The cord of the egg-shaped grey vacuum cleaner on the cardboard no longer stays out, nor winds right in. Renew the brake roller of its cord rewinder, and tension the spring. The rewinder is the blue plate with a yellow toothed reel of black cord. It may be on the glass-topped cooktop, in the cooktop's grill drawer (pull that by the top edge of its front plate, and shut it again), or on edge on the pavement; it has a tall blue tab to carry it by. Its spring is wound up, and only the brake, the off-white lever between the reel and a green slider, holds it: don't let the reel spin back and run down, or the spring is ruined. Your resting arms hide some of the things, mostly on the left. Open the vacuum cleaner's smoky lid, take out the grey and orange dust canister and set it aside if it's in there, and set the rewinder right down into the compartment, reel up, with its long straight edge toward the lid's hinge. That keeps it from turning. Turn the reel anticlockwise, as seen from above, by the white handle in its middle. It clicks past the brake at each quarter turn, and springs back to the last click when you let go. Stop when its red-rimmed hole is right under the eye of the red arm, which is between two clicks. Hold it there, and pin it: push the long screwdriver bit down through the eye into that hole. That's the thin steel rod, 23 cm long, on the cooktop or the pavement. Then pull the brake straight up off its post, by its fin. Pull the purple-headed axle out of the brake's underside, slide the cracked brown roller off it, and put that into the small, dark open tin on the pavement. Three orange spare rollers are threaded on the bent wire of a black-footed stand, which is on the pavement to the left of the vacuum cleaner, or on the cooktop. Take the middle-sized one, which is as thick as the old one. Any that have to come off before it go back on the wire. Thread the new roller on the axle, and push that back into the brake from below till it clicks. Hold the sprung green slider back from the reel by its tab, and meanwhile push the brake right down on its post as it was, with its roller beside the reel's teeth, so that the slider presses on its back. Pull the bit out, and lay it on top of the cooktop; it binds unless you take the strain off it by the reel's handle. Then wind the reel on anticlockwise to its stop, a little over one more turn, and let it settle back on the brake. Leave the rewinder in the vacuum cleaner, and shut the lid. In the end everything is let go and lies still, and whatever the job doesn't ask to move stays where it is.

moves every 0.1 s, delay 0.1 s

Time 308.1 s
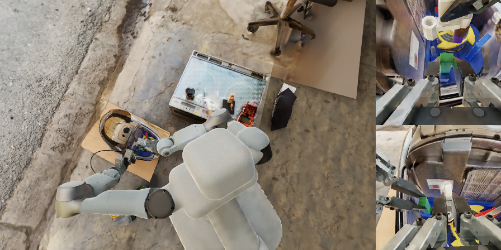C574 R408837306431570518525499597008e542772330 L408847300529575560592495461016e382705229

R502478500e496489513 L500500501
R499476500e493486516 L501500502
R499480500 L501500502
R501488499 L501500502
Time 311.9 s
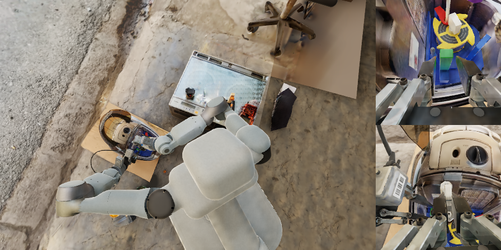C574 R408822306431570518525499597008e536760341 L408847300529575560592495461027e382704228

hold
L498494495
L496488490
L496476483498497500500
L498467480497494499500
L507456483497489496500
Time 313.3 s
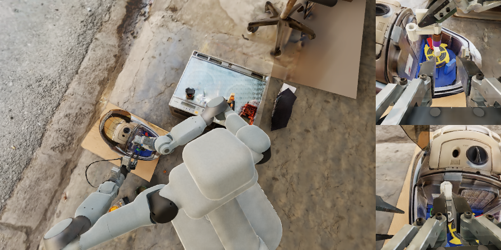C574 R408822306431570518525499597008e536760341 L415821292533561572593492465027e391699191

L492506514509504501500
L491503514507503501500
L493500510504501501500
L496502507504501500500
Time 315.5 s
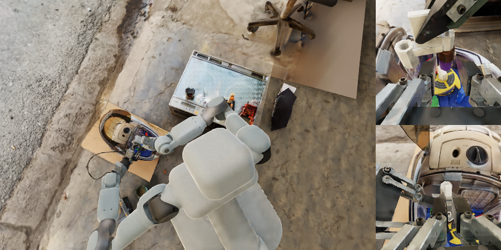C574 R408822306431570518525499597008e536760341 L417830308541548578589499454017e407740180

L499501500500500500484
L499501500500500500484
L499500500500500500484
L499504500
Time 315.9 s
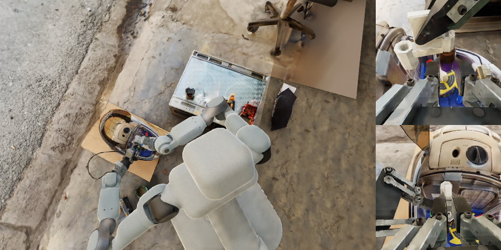C574 R408822306431570518525499597008e536760341 L417830308541548577589498454017e407741180

L500507500
L500510500
L499509500
L500508500
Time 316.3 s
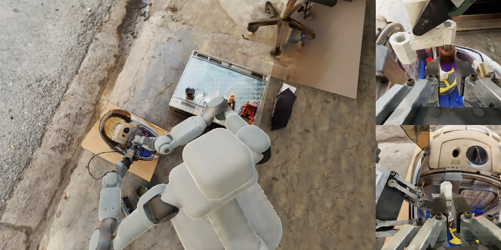C574 R408822306431570518525499597008e536760341 L417834308541548577589498454017e408743181

L500507500
L500504500
L500504500
L501506501
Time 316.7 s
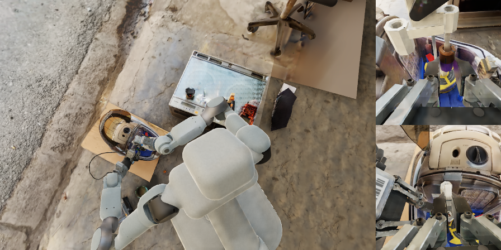C574 R408822306431570518525499597008e536760341 L417836308541548578589499454017e409745181

L501507500
L500504500
hold
hold
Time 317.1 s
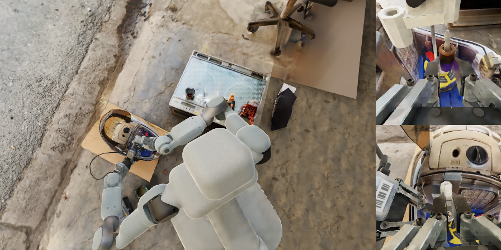C574 R408822306431570518525499597008e536760341 L417838308541548578589498454017e409746182

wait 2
L498498494
L495497488
L487494480499495501490
L483491476499491500490
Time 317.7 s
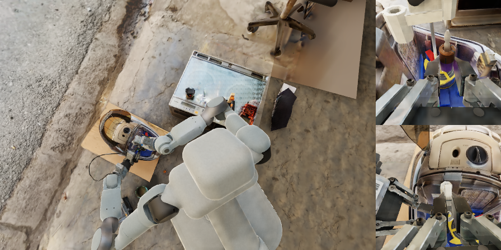C574 R408822306431570518525499597008e536760341 L414836304539548579590499457017e409742179

L483487474500487500490
L482486475500483500490
L486488476499483499490
L487491477499483499490
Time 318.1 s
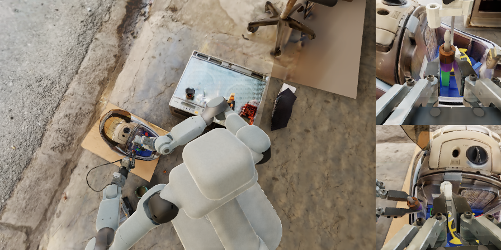C574 R408822306431570518525499597008e536760341 L405831295519548586598499479017e407729173

L487495479500482500490
L488499480500482500490
L488504483500482499490e519503482
L488507485500482499490e525512480
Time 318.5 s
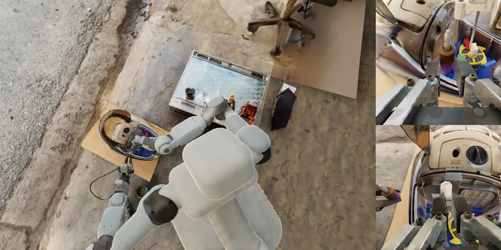C574 R408822306431570518525499597008e536760341 L398831288495548588600500505017e410724167

L487511486500481500490
L488514488500481500490
L490520489500481499490
L490522492500481500490
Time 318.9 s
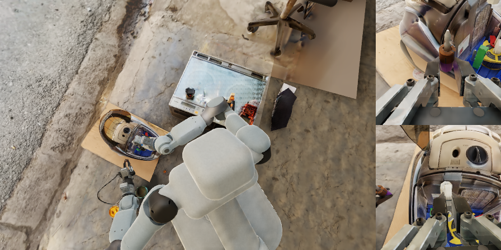C574 R408822306431570518525499597008e536760341 L391838282468548582593500536017e424735162

L490528493500481500490
L491533494501482500490
L494522496500489500490
L494523497500490500490
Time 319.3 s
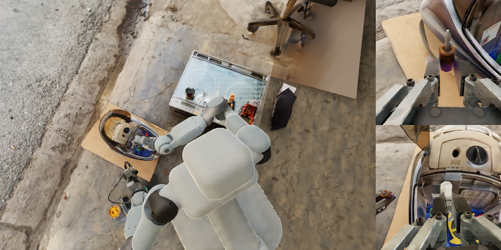C574 R408822306431570518525499597008e536760341 L389848279453547574584499554017e435748162

L491529497500488501490
L496532496500488499490
L493531497500489500490
L492533498500489501490
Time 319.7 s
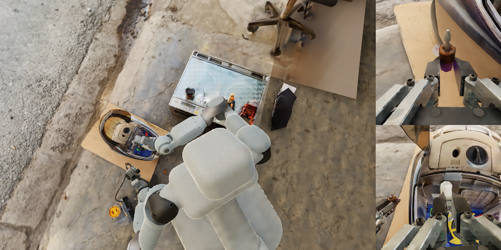C574 R408822306431570518525499597008e536760341 L385861279440547565573500568017e444761169

L493537497499488500490
L494534497499491500490
L495529498500494500490
L496521497499496500490
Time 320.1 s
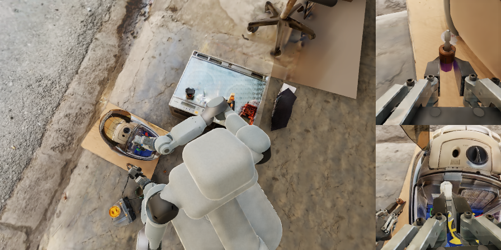C574 R408822306431570518525499597008e536760341 L383872278433547558565500576017e450770176

L498517498
L498515499
L499511499
L499508499e508506506
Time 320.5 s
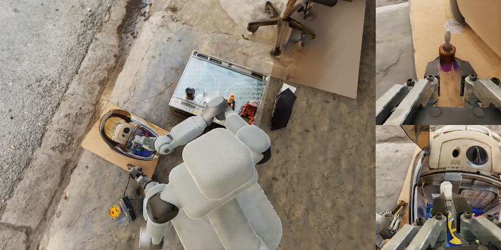C574 R408822306431570518525499597008e536760341 L383878278432547556564500577017e452774181

L499508500e509506506
L498506497
L497502498
hold
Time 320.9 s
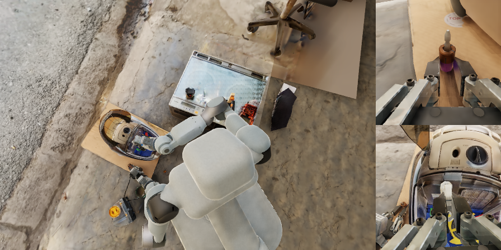C574 R408822306431570518525499597008e536760341 L383880277432547556564500577017e454775182

hold
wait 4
L500500499500500500514
hold
hold
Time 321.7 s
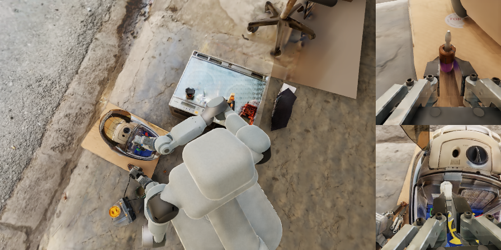C574 R408822306431570518525499597008e536760341 L383880278432547556564500577026e454775182

L500500499500500500494
L500500499500500500491
L500500499500500500493
hold
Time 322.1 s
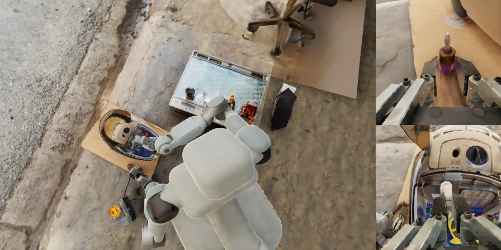C574 R408822306431570518525499597008e536760341 L383880278432547556564500577021e454775182

hold
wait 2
L500500500500500500508
L500500500500500500508
L500500500500500500506
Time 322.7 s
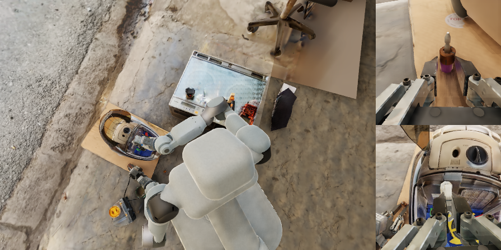C574 R408822306431570518525499597008e536760341 L383880277432547556564500577027e454775182

hold
hold
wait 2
L500497500
L500494500
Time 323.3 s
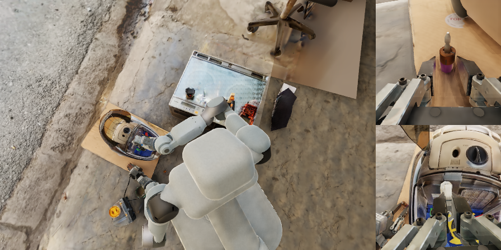C574 R408822306431570518525499597008e536760341 L383879277432547556564500577027e454774181

L500491500
L500490500
L500493500500500500482
L499497500500500500482
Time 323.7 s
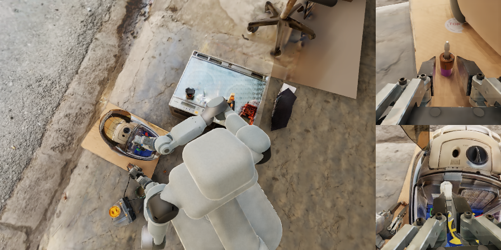C574 R408822306431570518525499597008e536760341 L383876277432547556564500577023e454773180

L499500500500500500487
L499500500500500500492e504502501
L500500500500500500493
L501501500500499500493
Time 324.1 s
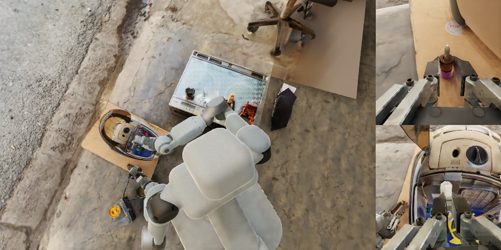C574 R408822306431570518525499597008e536760341 L383876277432547556564500577017e454773180

hold
hold
hold
hold
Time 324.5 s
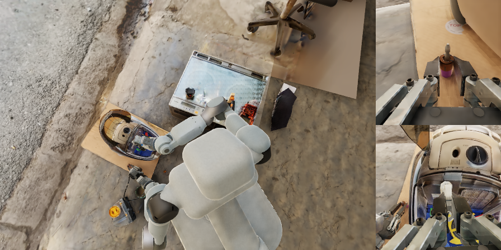C574 R408822306431570518525499597008e536760341 L383876278432547556563500577017e454773179

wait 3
L500495500
L500491500
L499481499
L499474499
L500470499
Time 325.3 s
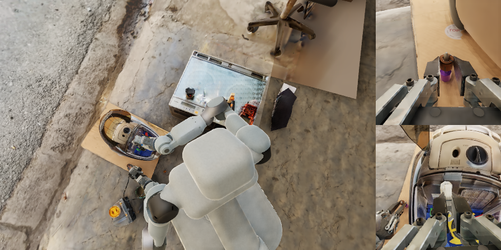C574 R408822306431570518525499597008e536760341 L383869277432547556564500577017e454770175

L501470499
L507480486497504498490
L513489473494508495490
L514495469493508495490
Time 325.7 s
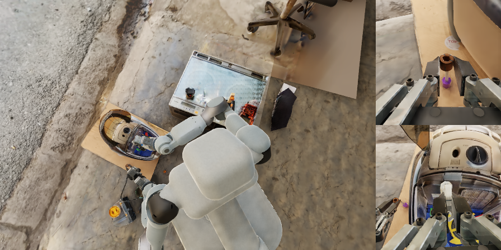C574 R408822306431570518525499597008e536760341 L386863271438553558569502573017e450760166

L516496471493509495490
L518498470493509494490
L516498468493509495490
L517499469493509495490
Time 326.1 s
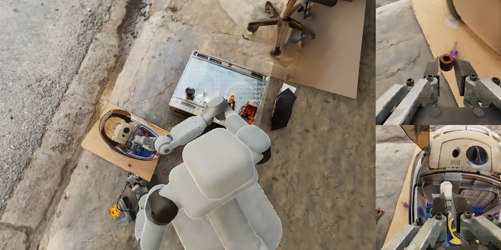C574 R408822306431570518525499597008e536760341 L392862260448562559577503564017e444748158

L518500468492509494490
L518500470493509494490
L518501470493509495490
L519503468492509495490
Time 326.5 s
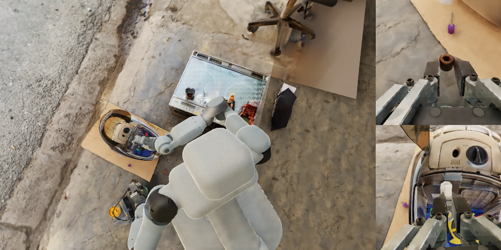C574 R408822306431570518525499597008e536760341 L399863248461571558585503553017e437735154

L519503469493509494490
L518502471493508495490
L516503474493507496490
L515503478495507495490
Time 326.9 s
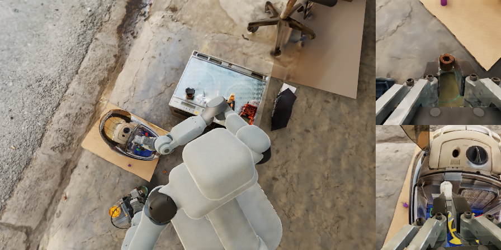C574 R408822306431570518525499597008e536760341 L407865236475580554591501542017e430725153

L511502482496505496490
L506501487497503498490
L507501490497503498490
L506501491498503498490
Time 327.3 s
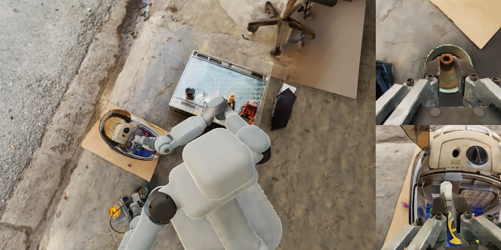C574 R408822306431570518525499597008e536760341 L410866231480583552593499537017e428721154

L506501492498502499490
L505501492498502499490
L505501492498502499490
L505501493498502498490
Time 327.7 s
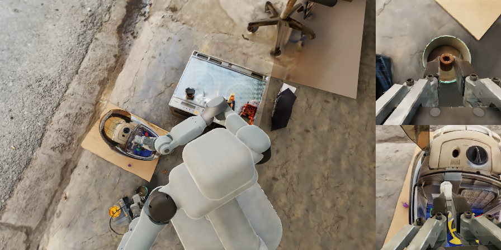C574 R408822306431570518525499597008e536760341 L412866229482584551594499535017e426719154

L506501493498502498490
L503500495
L502500497
hold
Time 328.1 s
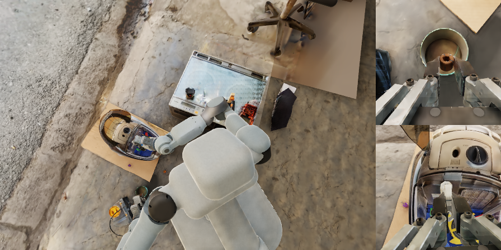C574 R408822306431570518525499597008e536760341 L413866227485586549594498533017e425719154

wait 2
L499505503
L498511506
L496517509
L496518509
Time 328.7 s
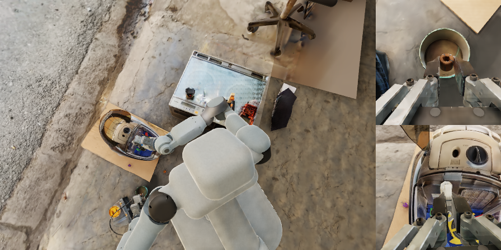C574 R408822306431570518525499597008e536760341 L413870229485586549594498533017e426722155

L496516509
L497513507
L499508505
L499507504
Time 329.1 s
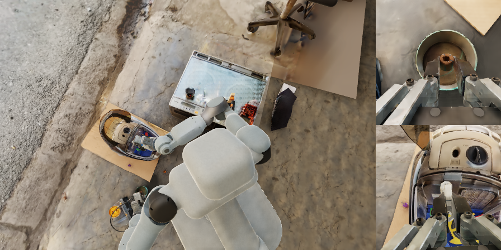C574 R408822306431570518525499597008e536760341 L411875232485586549594498533017e428729156

L499507504
L499507503
L499507504
L500508504
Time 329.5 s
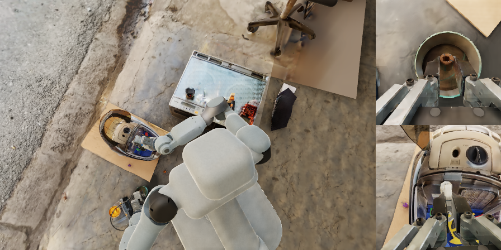C574 R408822306431570518525499597008e536760341 L410877233485586549594498533017e429731156

L499507504
L500504502
hold
hold
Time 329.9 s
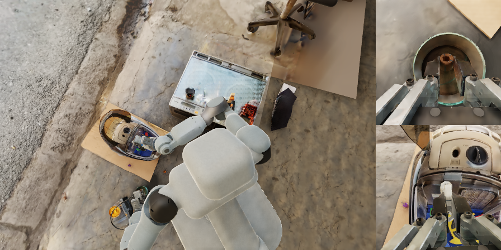C574 R408822306431570518525499597008e536760341 L410879234485586549594498533017e429733157

hold
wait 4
L500500500500501500507
hold
hold
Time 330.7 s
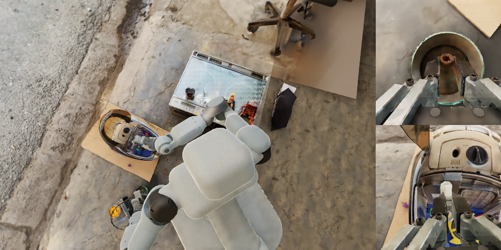C574 R408822306431570518525499597008e536760341 L410879234485586549595498533018e429733157

hold
hold
L500500500500500500514
hold
hold
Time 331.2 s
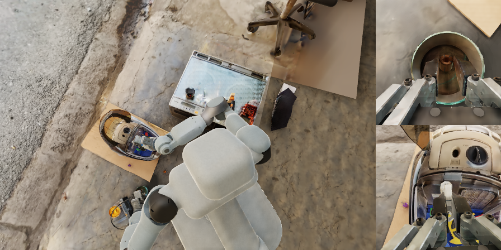C574 R408822306431570518525499597008e536760341 L410879234485586549595498532028e429733157

L500500500500500500494
L500500500500500500494
L500500500500500500494
L500500500500500500495
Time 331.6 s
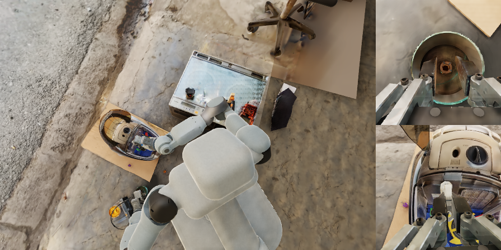C574 R408822306431570518525499597008e536760341 L410879234485586549595498532024e429733157

hold
hold
hold
hold
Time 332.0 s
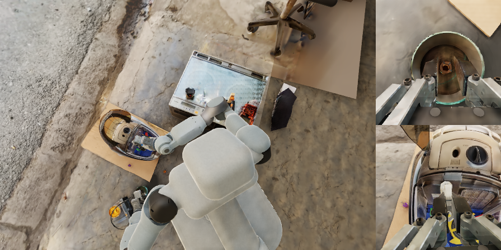C574 R408822306431570518525499597008e536760341 L410879234485586549595498532021e429733157

hold
L500500500500500500505
L500500500500500500505
hold
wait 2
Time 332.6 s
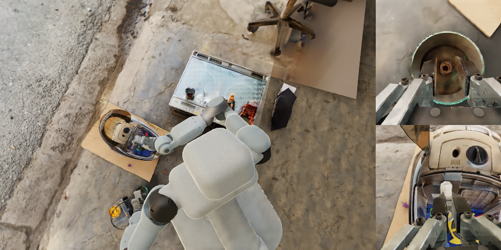C574 R408822306431570518525499597008e536760341 L410879234485586549595498532025e429732157

hold
L501493496
L502486492
L506475484
L509466480
L517472492502505500500
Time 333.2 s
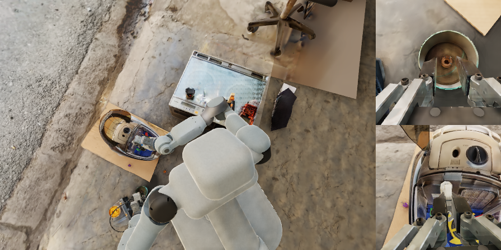C574 R408822306431570518525499597008e536760341 L412870228485585550595498533025e426725156

L524480506504510500500
L527490517504513499500
L528497523504515499500
L521499522504512499500
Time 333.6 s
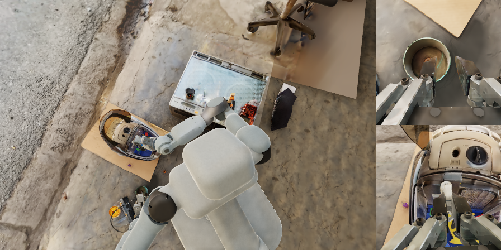C574 R408822306431570518525499597008e536760341 L423865235496582557599496513025e423720156

L520501522505511500506
L523503524505514500506
L521504520504511499500
L519506520504511500500
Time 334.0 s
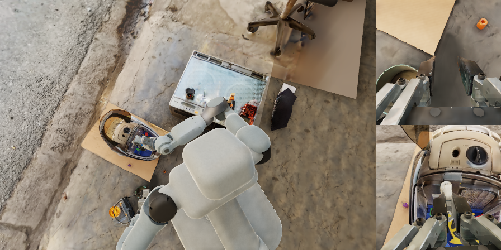C574 R408822306431570518525499597008e536760341 L431865243506579562600496496030e422725158

L523508523505513500500
L520507521504511500500
L517508520504510500500
L518509518503510499500
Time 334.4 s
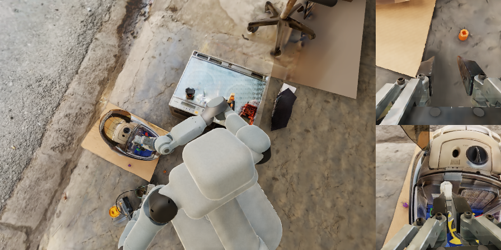C574 R408822306431570518525499597008e536760341 L440868251517575564598497478030e423732160

L515508516503508499500
L511507514503507500500
L508505508502504500500
L506504507501503500500
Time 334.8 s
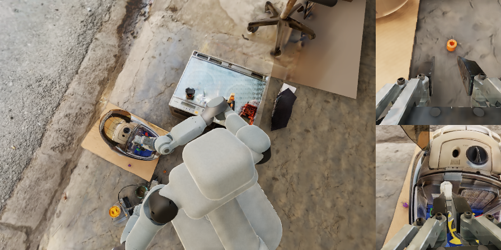C574 R408822306431570518525499597008e536760341 L445871256524572565595497468030e424738162

L507504506501504500500
L506504506501503500500
L506504505501502500500
L507503505501503500500
